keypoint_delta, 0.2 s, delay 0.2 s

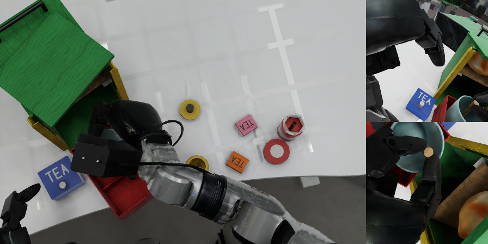R -146 820 162, -64 72 -27, -35 3 93, 11, tips -7 78 127, -4 96 125, -47 46 60. L -199 770 37, 39 74 56, 49 35 -80, 89, tips -6 -31 128, -7 -136 135, -43 -44 60. Camera 951, 0 97 24, 100 0 0

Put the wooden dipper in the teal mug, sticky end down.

R496505499505499485492498516t500498501i500502501m500500500 L500500500503502496497498504t500499500i500500500
